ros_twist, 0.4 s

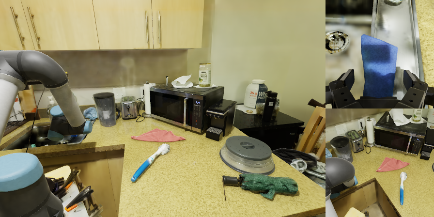R 662 -258 34, 57 -30 -76, -47 -88 0, 72. Camera -520 -94 542, 71 -62 -33, -66 -75 -2

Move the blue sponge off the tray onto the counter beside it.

twist: {linear: {x: -0.001, y: 0.001, z: 0.000}, angular: {x: 0.00, y: 0.00, z: 0.00}}
gripper: {position: 0.032}
